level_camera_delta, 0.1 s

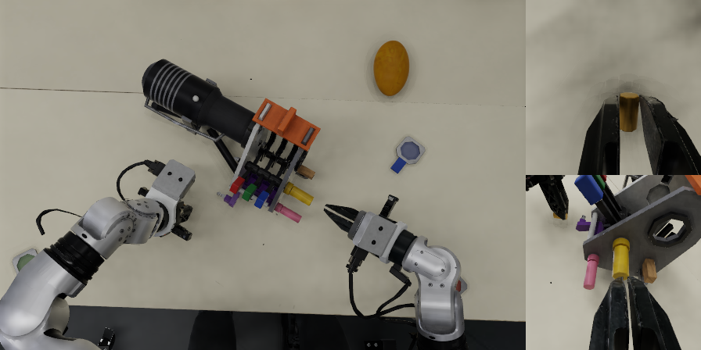R 104 705 124, -78 36 51, 45 -25 86, 0. L -138 807 146, 25 93 28, 87 -8 -49, 14. Camera 840, 0 97 25, 100 0 0

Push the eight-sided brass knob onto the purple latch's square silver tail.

R511534498512507497500 L509487514509492486486
